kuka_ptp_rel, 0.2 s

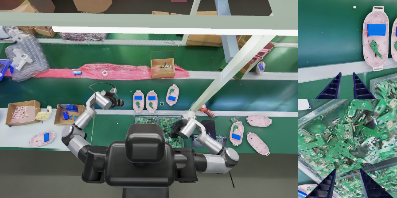R joints -4 -67 20 -140 -59 76 73, 218 -206 87, 8 20 -98, -93 37 0, 46. L joints -37 52 -27 -102 64 78 50, 420 179 107, 26 -30 -92, -2 -95 31, 24. Camera 5 -35 1334, 36 0 -93, 1 -100 1

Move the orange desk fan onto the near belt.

R: PTP_REL {A1 14.27, A2 -7.63, A3 -12.19, A4 3.42, A5 -8.50, A6 -9.36, A7 -11.70}
R: GRIP(46.5)
L: GRIP(24.4)
